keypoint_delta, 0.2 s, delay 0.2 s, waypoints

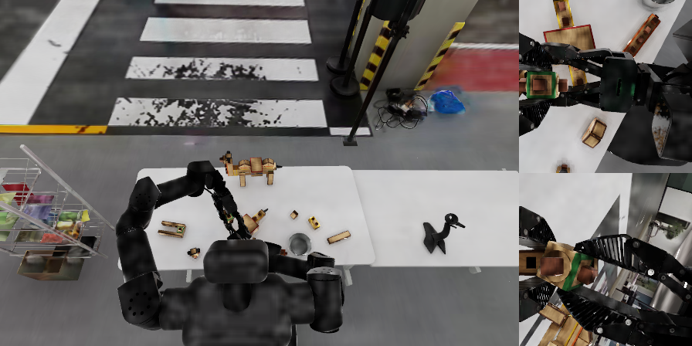R -123 1279 557, -43 16 89, 79 -40 46, 31. L -125 1219 526, 14 96 -23, -86 0 -51, 31. Camera 1429, 1 85 53, 100 -2 0

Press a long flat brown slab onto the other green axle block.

R502500497511494507489505494 L500500500513500508487500492
